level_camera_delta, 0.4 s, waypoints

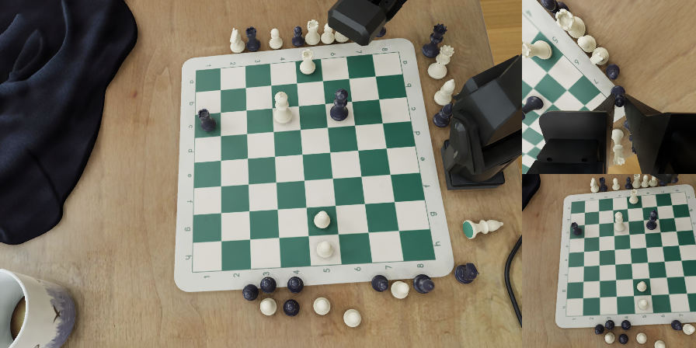R 118 513 417, 0 100 1, 64 0 77, 9. Camera 563, -10 93 35, 99 10 0

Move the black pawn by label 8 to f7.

R482499367499452499491
